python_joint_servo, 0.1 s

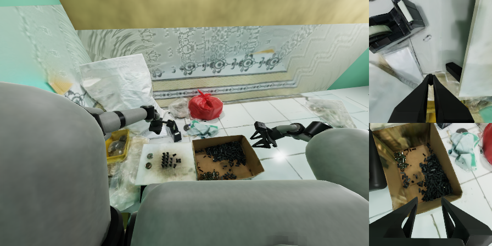R joints -2 86 -18 -106 24 -5 -56, 428 -324 201, 13 56 -82, 98 -21 1, 49. L joints -48 33 -63 -68 -15 21 -60, 550 222 137, 2 0 -100, -100 4 -2, 9. Torso joints 13. Base. Camera 65 59 732, 69 -1 -72, -1 -100 0
right.servo_j([-0.043, 1.508, -0.317, -1.858, 0.417, -0.080, -0.974])
right.gripper.move(0.049)
left.servo_j([-0.832, 0.575, -1.101, -1.186, -0.267, 0.368, -1.038])
left.gripper.move(0.009)
torso.move(0.013)
base.move(0.000, 0.000, 0.000)

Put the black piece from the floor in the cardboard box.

right.gripper.move(0.050)
left.servo_j([-0.834, 0.584, -1.116, -1.210, -0.256, 0.402, -1.039])
left.gripper.move(0.000)
